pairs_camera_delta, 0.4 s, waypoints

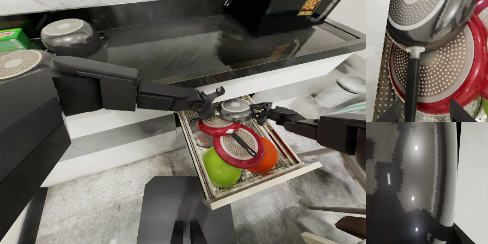R 393 -74 674, -66 -32 68, -21 -79 -57, 45. L 129 -62 561, 57 12 82, 36 85 -38, 43. Base. Camera 323, 0 -50 -87

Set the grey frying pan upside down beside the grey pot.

R: position x=+19 y=+19 z=-6 rotation rx=-2.4 ry=+0.6 rz=-4.4 grip=-35 | L: rotation rx=+0.1 ry=+0.0 rz=-0.1 grip=+1 | base forward=+0 left=+0 turn_left=+0.0
